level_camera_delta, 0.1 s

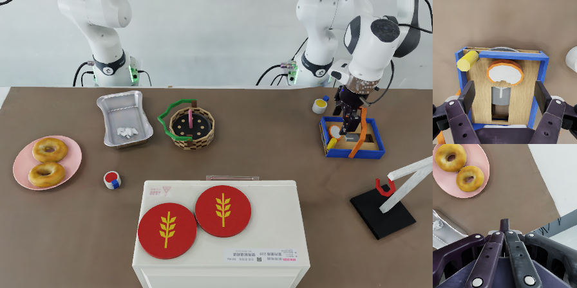R -581 560 705, 0 100 0, -88 0 48, 0. L 415 807 685, 0 100 -1, -3 1 100, 78. Camera 887, 2 80 59, 100 -3 0

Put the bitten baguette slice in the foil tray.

R499500499500500500500 L500539498502500500499
